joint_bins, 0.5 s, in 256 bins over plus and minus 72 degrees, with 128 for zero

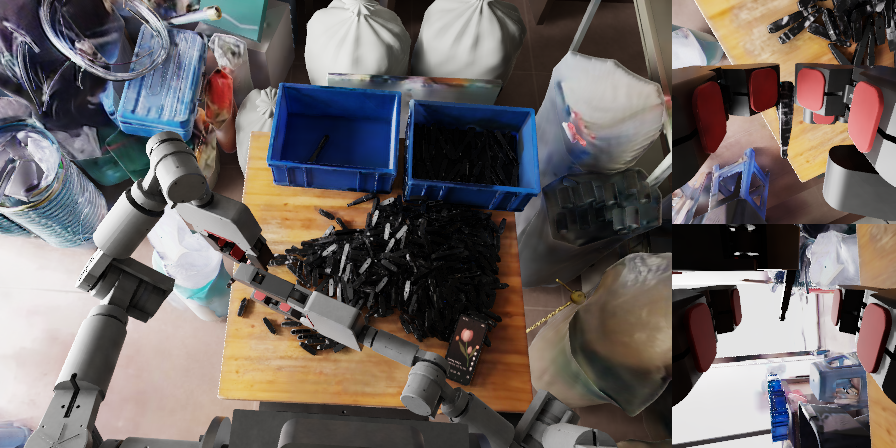R joints -83 90 34 -104 -155 -29 -108, 390 236 144, 38 91 -17, -7 -16 -98, 106. L joints -155 -85 131 -81 -60 120 -33, 454 253 122, -7 -17 -98, -43 -89 18, 2. Camera 41 17 1291, 41 3 -91, 6 -100 0

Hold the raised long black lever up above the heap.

131 138 130 140 131 127 121 254 128 128 128 128 128 128 128 0
